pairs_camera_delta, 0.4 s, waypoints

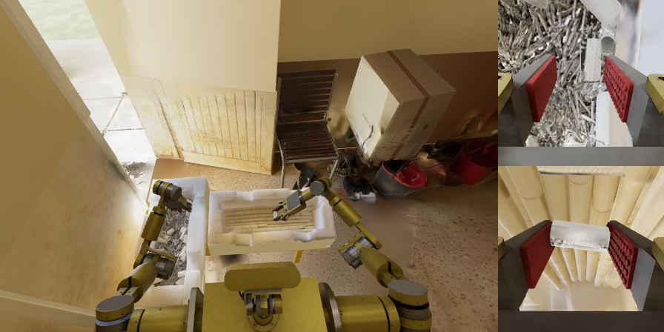R 144 264 1375, -58 53 62, 4 78 -63, 42. L -352 240 1392, 8 43 90, 100 -8 -6, 40. Camera 1328, -3 -63 -77

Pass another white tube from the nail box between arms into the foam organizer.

R: position x=+1 y=+2 z=+1 rotation rx=-0.2 ry=+0.0 rz=+0.0 grip=-12 | L: position x=+6 y=+11 z=+24 rotation rx=-1.3 ry=+0.0 rz=-0.1 grip=+1
